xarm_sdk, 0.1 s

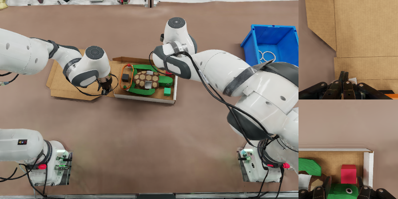R 457 -87 80, 0 1 -100, -10 -99 -1, 50. L 342 240 48, 2 0 -100, 99 -13 2, 0. Camera -96 21 1036, 36 0 -93, -1 -100 0
right.set_servo_cartesian([457.2, -86.8, 79.6, -179.5, -0.1, -5.9])
right.set_gripper_position(490)
left.set_servo_cartesian([342.1, 240.1, 48.0, 179.1, 0.0, 82.6])
left.set_gripper_position(0)

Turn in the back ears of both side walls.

right.set_servo_cartesian([456.4, -87.5, 82.8, -179.9, 0.2, -6.5])
right.set_gripper_position(487)
left.set_servo_cartesian([345.3, 237.0, 44.1, 180.2, -0.3, 82.9])
